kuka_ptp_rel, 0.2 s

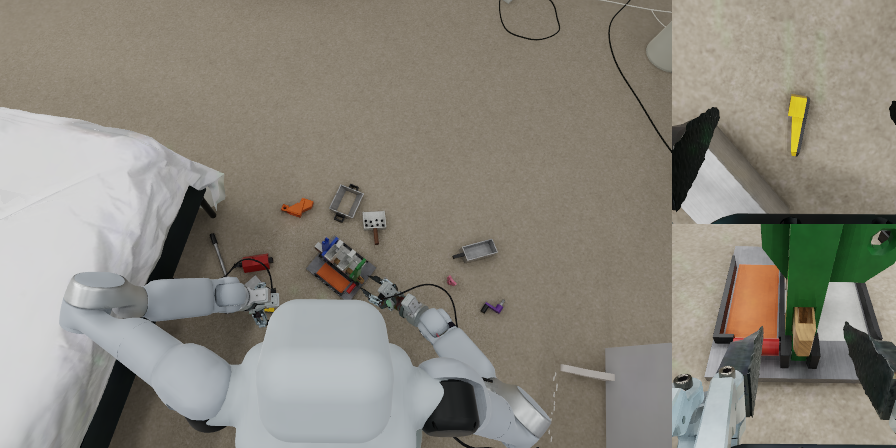R joints -73 50 -2 83 16 13 -20, 334 -116 89, 53 69 -50, 79 -62 -1, 51. L joints -7 -32 98 -104 -32 23 9, 247 212 82, 3 -27 -96, -100 -9 -1, 100. Camera 43 -14 1495, 34 0 -94, 1 -100 0

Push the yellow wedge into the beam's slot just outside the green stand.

R: GRIP(51.3)
L: PTP_REL {A1 -1.32, A2 0.34, A3 1.05, A4 0.35, A5 1.65, A6 -0.29, A7 2.17}
L: GRIP(100.6)
